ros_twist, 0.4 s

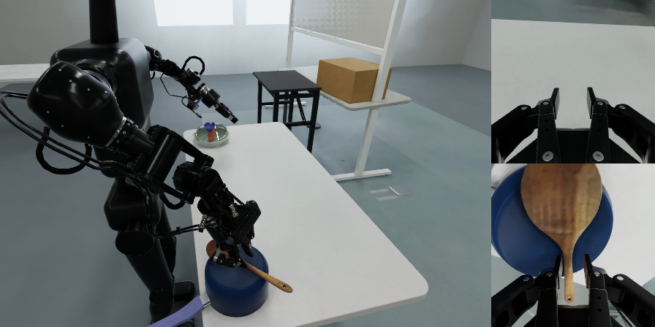R 312 -461 116, 36 2 -93, 69 67 28, 30. L 401 233 192, 68 -39 -62, -26 -92 29, 39. Camera 223 -918 657, 17 84 -51, 98 -19 0

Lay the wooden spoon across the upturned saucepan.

right_twist: {linear: {x: -0.003, y: -0.001, z: 0.023}, angular: {x: 0.00, y: 0.00, z: 0.00}}
right_gripper: {position: 0.032}
left_twist: {linear: {x: 0.000, y: 0.000, z: 0.000}, angular: {x: 0.00, y: 0.00, z: 0.00}}
left_gripper: {position: 0.039}
